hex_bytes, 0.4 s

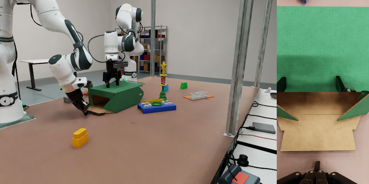R -301 383 1050, 27 90 34, 79 -1 -61, 0. L -169 273 1256, 1 100 0, -58 1 -81, 89. Camera 397, 0 24 97, 100 0 0

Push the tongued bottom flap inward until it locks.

8B07FA86E800800800FEE8558047FC800800800000
